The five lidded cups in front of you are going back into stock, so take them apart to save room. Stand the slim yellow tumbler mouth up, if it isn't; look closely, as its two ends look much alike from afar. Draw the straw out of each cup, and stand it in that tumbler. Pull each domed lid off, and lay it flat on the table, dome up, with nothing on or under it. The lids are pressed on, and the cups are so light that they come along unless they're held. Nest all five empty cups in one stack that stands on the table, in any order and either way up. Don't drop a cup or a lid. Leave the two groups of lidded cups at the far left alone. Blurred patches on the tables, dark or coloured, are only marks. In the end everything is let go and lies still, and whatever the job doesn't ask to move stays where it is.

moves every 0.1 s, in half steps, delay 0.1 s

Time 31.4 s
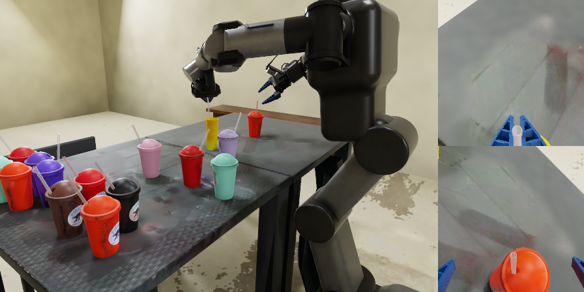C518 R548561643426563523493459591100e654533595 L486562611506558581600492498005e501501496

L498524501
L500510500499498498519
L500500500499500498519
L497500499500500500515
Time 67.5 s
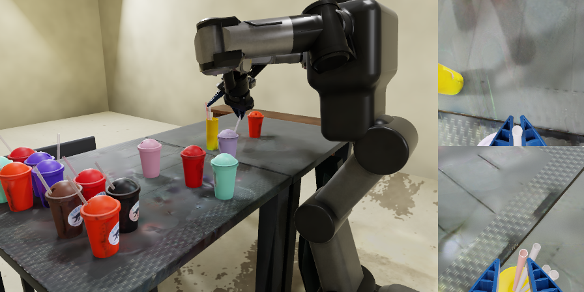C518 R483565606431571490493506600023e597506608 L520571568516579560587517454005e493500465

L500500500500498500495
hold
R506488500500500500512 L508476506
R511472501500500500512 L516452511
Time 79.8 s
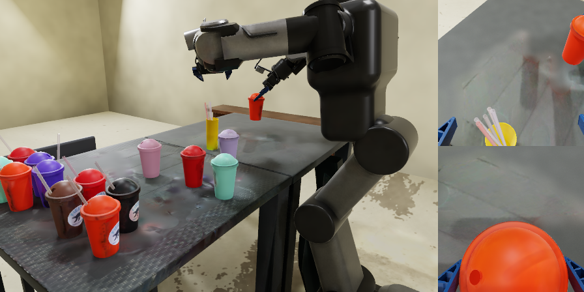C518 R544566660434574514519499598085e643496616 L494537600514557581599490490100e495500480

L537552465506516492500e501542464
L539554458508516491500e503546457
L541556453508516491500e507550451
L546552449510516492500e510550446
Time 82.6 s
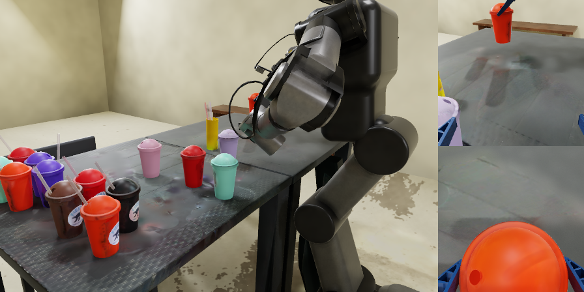C518 R544566660434574514519499598085e643496616 L538567531515513598599498485100e536522407

L502500493e506494494
Le503498497
hold
hold
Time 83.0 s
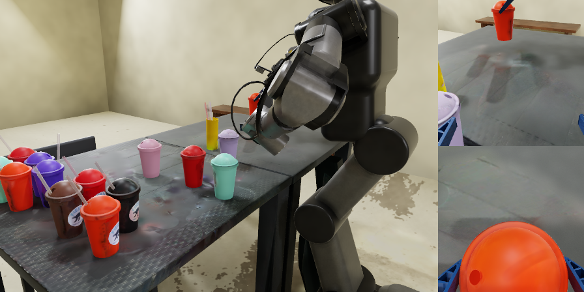C518 R544566660434574514519499598085e643496616 L538567530513514598599498487100e537521405

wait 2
R490514470499490498490e494506500
R461548382496464493490e479526501
R438584268491430486490e460552499
R436594174489402487490e443572494
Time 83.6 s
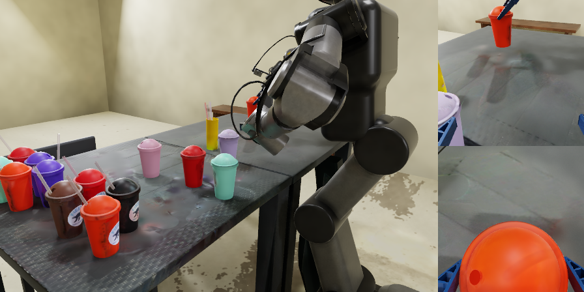C518 R539572645436577502502500600085e641499616 L538567530513514598599499487100e537521405

R465552286492438494490e462546494
R486532273494432500490e459548490
R507524211499404504490e446560482
R507514272493430504490e457548485
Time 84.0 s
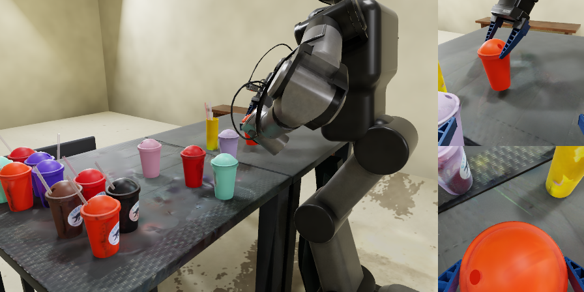C518 R532583592449579465447503585085e632509614 L538567530513514598599499487100e537521405

R523496322496442508490e463538485
R538490321500436513490e462538481
R536486336495446510490e467534482
R518494439499478504490e487514492
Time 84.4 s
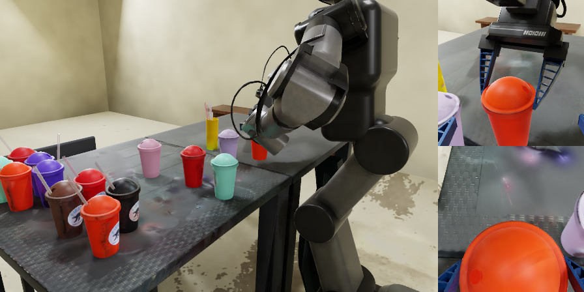C518 R537582551466575443415500552085e623518611 L538567530513514598599499487100e537521405

R504500488
hold
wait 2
L501508508
L503518516
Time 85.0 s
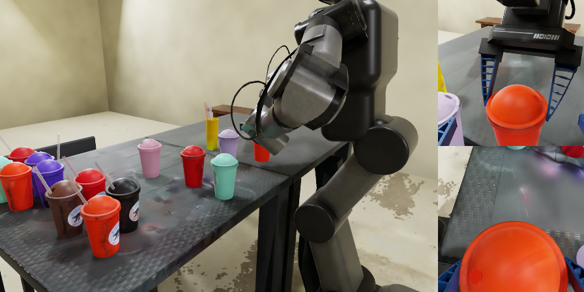C518 R538582547468575442412499547085e622520610 L538567530513514598599499487100e537521406

L503524520
L503522520
L503522520
L503524520
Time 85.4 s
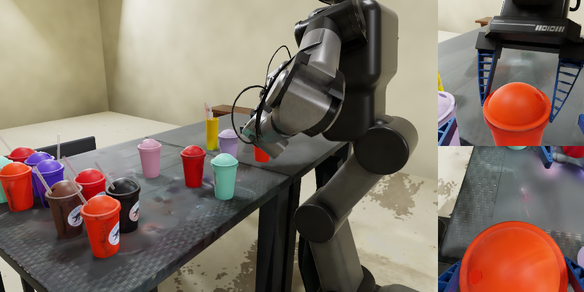C518 R538582547468574441412499547085e622520610 L539571534513514598599499487100e537526409

L501524521
L501518516
L501518516
L502522518
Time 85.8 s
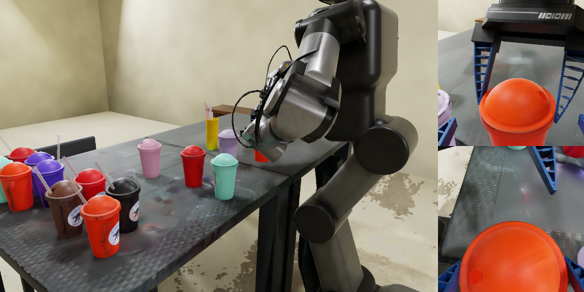C518 R538582547468574441412499547085e622520610 L539575538513514598599499487100e537530412

L503524520
L503524520
L503524520
L503524520
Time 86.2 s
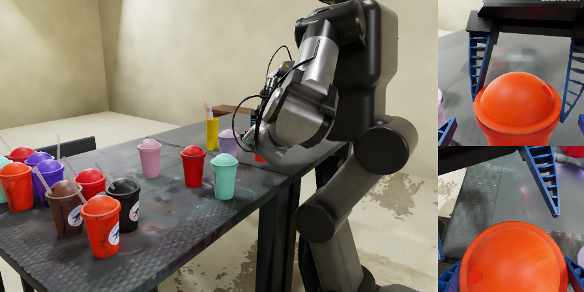C518 R538582547468574441412499547085e622520610 L540580541513514598599498487100e537535416

L503522520
L501518516
R500506500 L501518516
R498512501 L504522518
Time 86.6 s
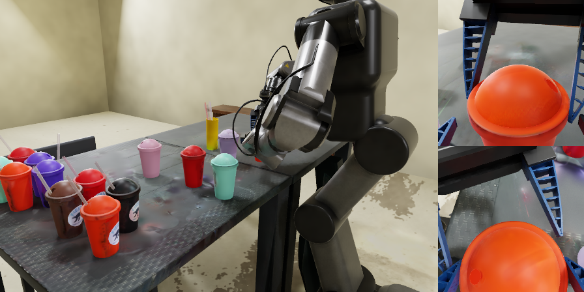C518 R538582547468575441412499547085e622520610 L540584545513514598599498487100e537538419

R500516500 L504522520
R500518500 L504522520
R500518500 L503522520
R500518500 L503522520
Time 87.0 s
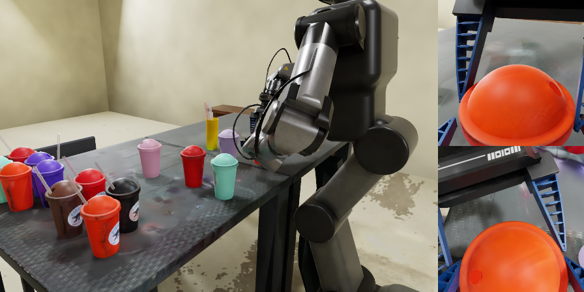C518 R538585547468575442412499547085e622521609 L541588549513514598599498487100e538542423

R502518499 L503522522
R502514499 L504518518
R500508500 L503508508500500500460
R500502500 L501502502500500500460
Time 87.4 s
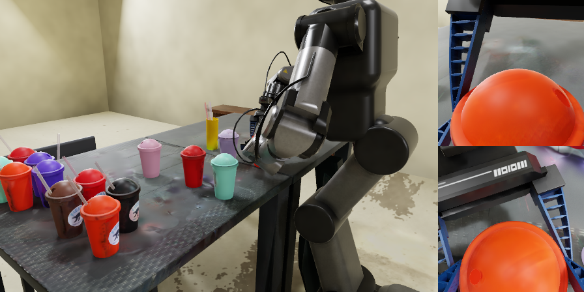C518 R538588547468575442412499547085e622523609 L541592552513514598599498487094e538545427

L500500500500502500460
L502500499500502500460
L502500499498500501460
L502500499498500501460
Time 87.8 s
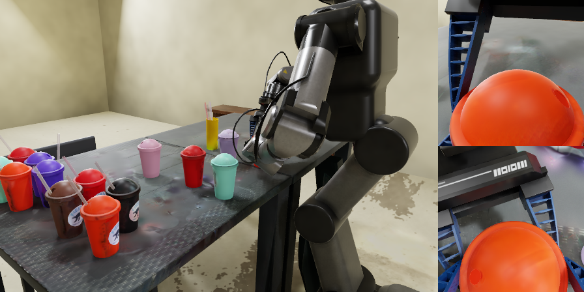C518 R538588548468575442412499547085e622523609 L541592552513514598599498487074e538545428

R501488497
R499476498
R497472499
R495470497 L496512499
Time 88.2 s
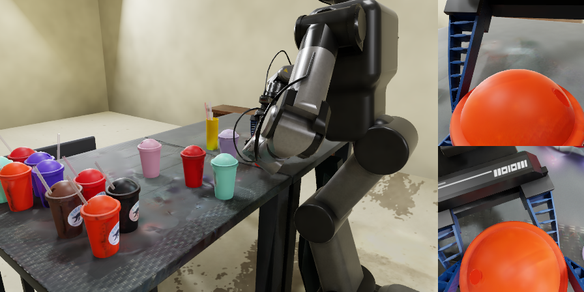C518 R539587548469575442412500547085e622522609 L542591553514513598599499486074e538545428

R495466497 L495520497
R499482503 L500508500500500500528
R497492503 L501502502500500500528
L498502501500500500524
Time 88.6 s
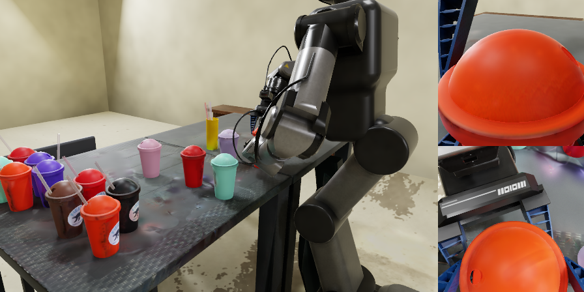C518 R538582547468574441412499547085e622520610 L541593552514514598599498486086e538545428

L498500501500500500506
hold
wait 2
R503484509 L499476490
R509468520 L497450478
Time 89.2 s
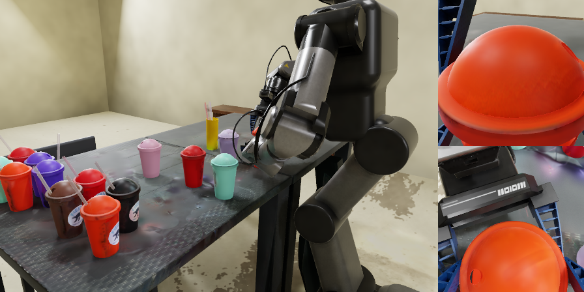C518 R538581547468574441412499547085e622519610 L541593552514514598599498486100e538544427

R512454530 L494430464
R515448533 L492420458
R514454529 L494430464
R510464524 L497446472
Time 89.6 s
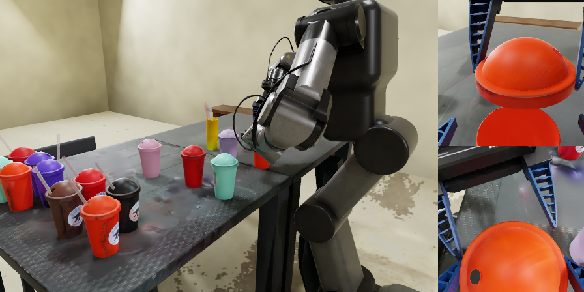C518 R541573553468574441412500547085e626514613 L540578546514514598599498486100e535536419

R506480513 L497472484
R500494506 L498492494
hold
hold
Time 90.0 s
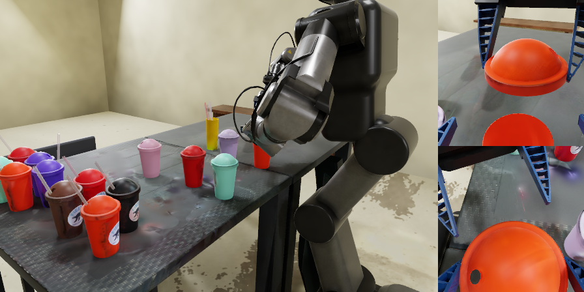C518 R542569555468575441412499547085e627511614 L540573543514514598599499486100e534532415

hold
L496502501501502502500e494500502
L486502509500508506500e471496514
L468502519497516511500e441486530
L450500527493524517500e418476544
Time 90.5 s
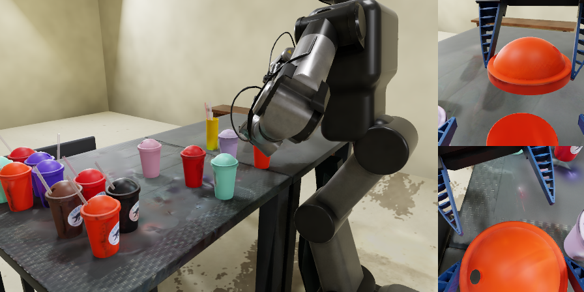C518 R542569555468575441412499547085e627511614 L538573544517515597598500483100e530531417

L430494530490526522500e408462552
L411486530487522525500e409450556
L398480530485518526500e417440555
L399474527487512525500e434442547
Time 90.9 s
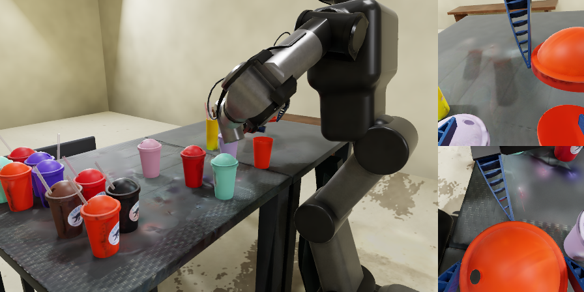C518 R542569555468575441412499547085e627511614 L523572549530526592594510467100e513523426

L412472521488508521500e451448537
L445480512492504513500e472466522
L476490504498502507500e490484508
hold
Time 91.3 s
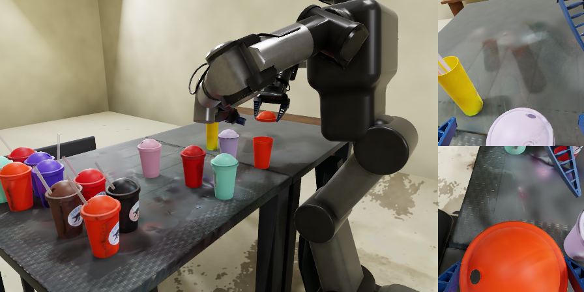C518 R542569555468575441412499547085e627511614 L508568553530536589591519462100e504514433

hold
hold
hold
L503502503498502501500e496498506
L508506512494510500500e487498523
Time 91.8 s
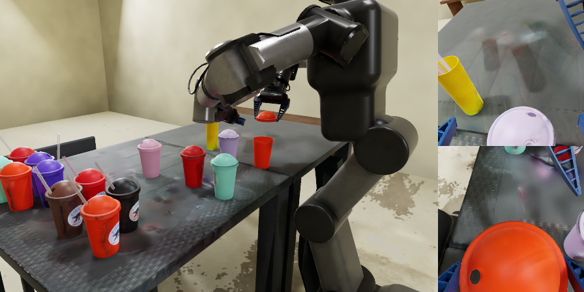C518 R542569555468575441412499547085e627511614 L508568553530536588590519461100e503514434

L515514520487520498500e478496547
L517520526478526499500e470494569
L511526526470526504500e468484582
L496528520463524508500e468474589
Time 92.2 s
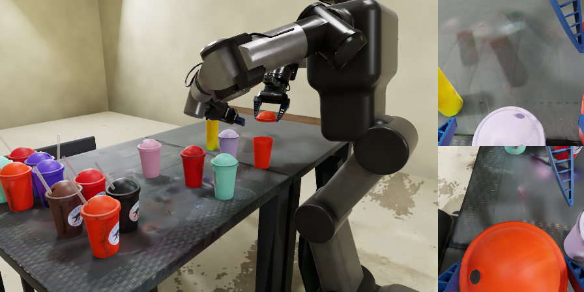C518 R542569555468575441412499547085e627511614 L511572555542547578584511447100e499512444

L483526512458520514500e473468591
L470520506460514518500e481464582
L467512502467510515500e488468565
L475506502480504511500e493478542
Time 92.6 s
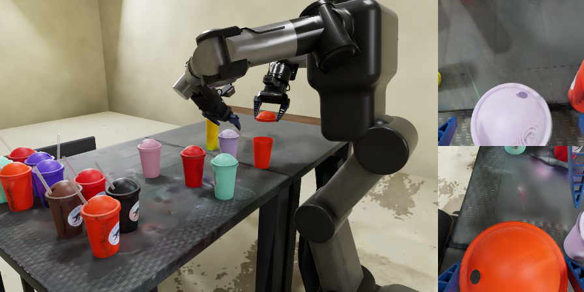C518 R542569555468575441412499547085e627511614 L507578556546570555577500436100e494507459

L491502503493502504500e497490516
hold
hold
hold
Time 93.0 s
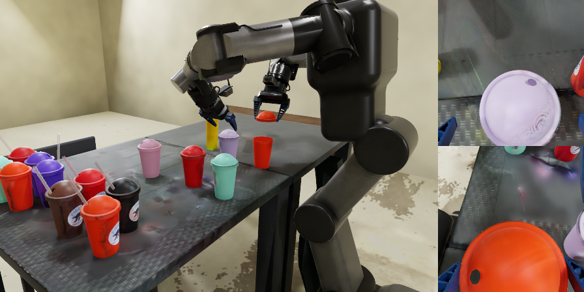C518 R542569555468575441412499547085e627511614 L504578556544575550576499435100e494504464

hold
hold
hold
hold
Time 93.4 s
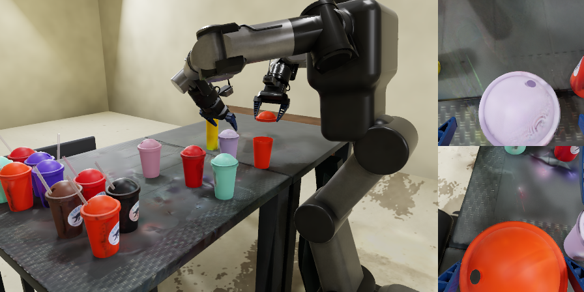C518 R542569555468575441412499547085e628512614 L505578556544575550576499435100e494504464

hold
R500506506500502500490e506504498
R502524527496508501490e523514494
R509552554492516503490e547528489
R526584584490524501490e569538479
R547608604491530499490e584540472
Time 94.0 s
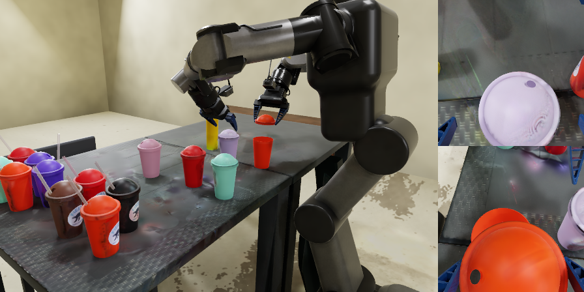C518 R542576562462572441415498552085e634515612 L505578556544575550576499435100e494504464

R574622616497534497490e590532466
R599624615502532493490e589522464
R614616603505530490490e581514465
R604594579506524492490e564506470
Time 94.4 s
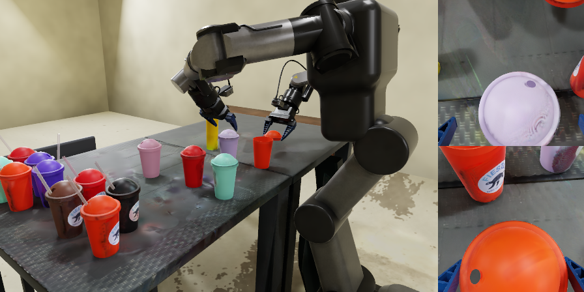C518 R557598585452572450427498568085e649521606 L505578556544575550576499435100e494504464

R575558547504514494490e540502480
R536524520503506495490e518500492
R508504506
hold
